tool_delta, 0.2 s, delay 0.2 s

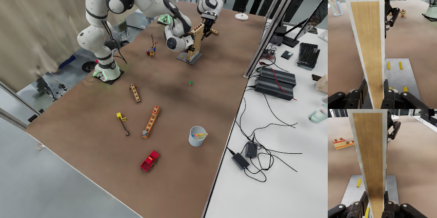R 207 714 1119, 48 53 69, 83 -2 -56, 31. L 312 715 1266, -48 54 -69, -82 0 57, 31. Camera 850, -1 82 58, 100 1 0

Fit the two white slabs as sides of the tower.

R502499504500500500469 L508503506499504501469
